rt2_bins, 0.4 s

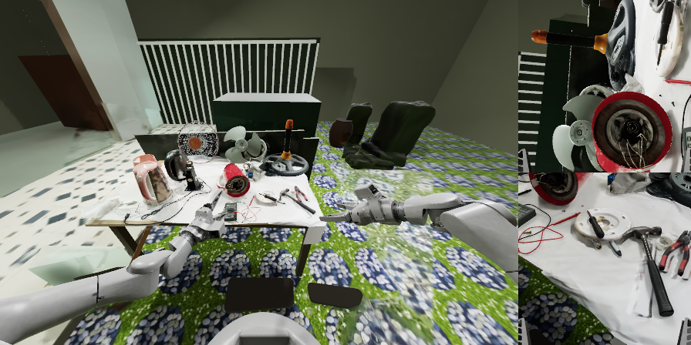R 535 -286 197, 60 47 -65, 61 -79 0, 119. L 615 199 178, 94 -30 -15, -18 -5 -98, 119. Base. Camera 48 25 711, 84 0 -54, 0 -100 0

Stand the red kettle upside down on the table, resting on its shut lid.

0 128 128 128 128 128 128 2 128 128 128 128 128 128 2 143 123 129
